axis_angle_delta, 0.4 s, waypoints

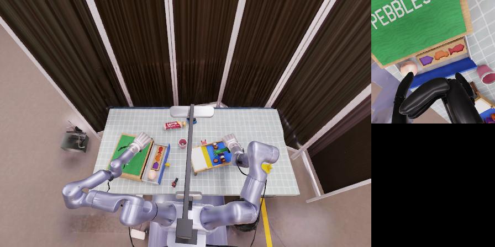R 403 -239 192, -27 18 -94, 93 29 -21, 20, tips -27 95 106, -49 112 132, -43 80 79, -55 82 65, -70 76 55. L 396 281 210, -9 -15 -98, 83 -55 0, 70, tips 32 81 127, 50 136 140, 44 69 83, 55 73 67, 70 70 57. Camera -106 -2 1348, 51 3 -86, 4 -100 -1

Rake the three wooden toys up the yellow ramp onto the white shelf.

right position: 1.4 0.1 0.1; rotation: -0.99 -0.01 -0.16 4.4; gripper: 0.0; index: 0.0 -0.1 0.0
left position: 0.0 0.0 0.0; gripper: 7.3; thumb: 0.0 0.0 0.0; index: 0.0 0.0 0.0
